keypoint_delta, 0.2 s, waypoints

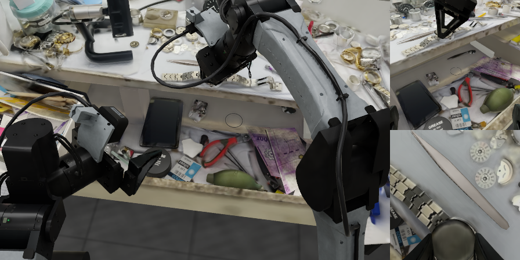R 38 573 537, -29 90 33, 77 1 64, 35. L -98 545 359, 66 29 69, 72 1 -69, 97. Camera 779, 1 82 57, 100 -1 0

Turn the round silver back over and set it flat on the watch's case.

R502503498488503488520501513 L500500500503500497497500503
